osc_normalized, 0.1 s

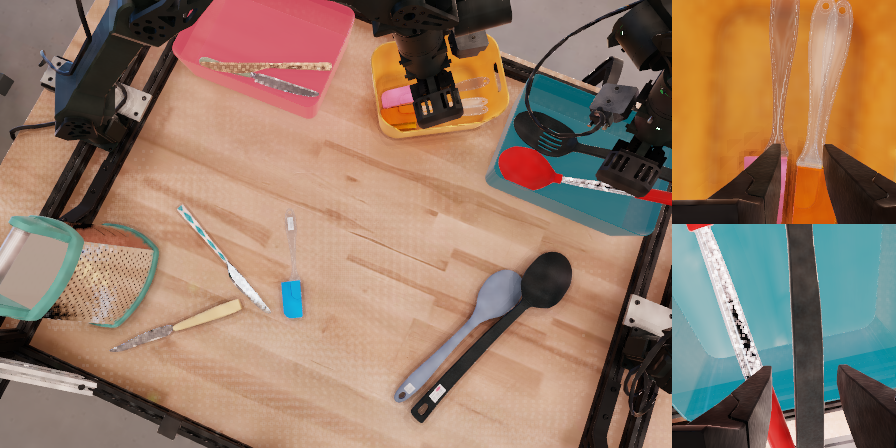R 254 -317 110, 2 -34 -94, 98 -19 9, 29. L 253 -4 81, 17 -28 -95, -83 -56 1, 19. Camera -102 6 700, 15 6 -99, 39 -92 0

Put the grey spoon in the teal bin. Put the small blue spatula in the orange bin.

[-0.121, 0.042, 0.063, 0.037, -0.037, -0.163, 0.25, -0.126, 0.036, 0.051, 0.010, 0.041, 0.141, 0.52]
